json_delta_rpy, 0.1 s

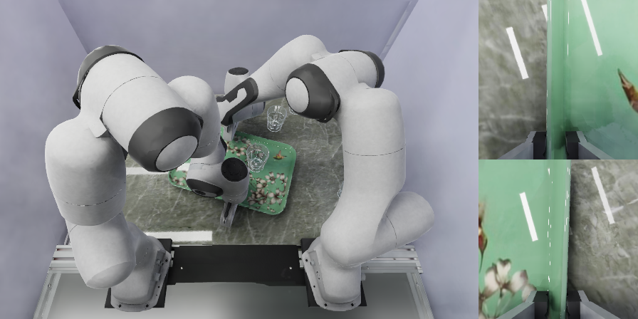R 499 14 41, -16 6 -99, 95 -25 -17, 14. L 186 10 40, 8 0 -100, 96 -28 7, 16. Camera -174 12 935, 51 -2 -86, -1 -100 2

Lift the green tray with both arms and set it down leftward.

{"right": {"position": {"x": 0.2, "y": -0.1, "z": -1.9}, "grip": 0.00}, "left": {"position": {"x": -0.3, "y": -0.4, "z": -2.0}, "grip": 0.00}}
